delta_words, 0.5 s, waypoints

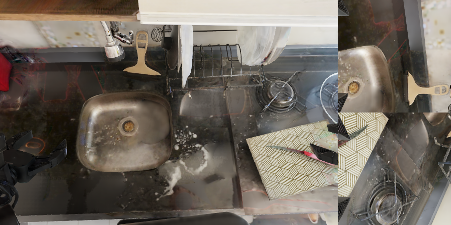R 463 675 214, -43 73 53, 75 -4 66, 81. L -328 682 215, 23 60 76, 97 -4 -26, 103. Camera 845, 2 92 39, 100 -2 0

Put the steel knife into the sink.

R right 23 down 10 near 25 tipnear 8 ccw 16 tipright 9 close 23
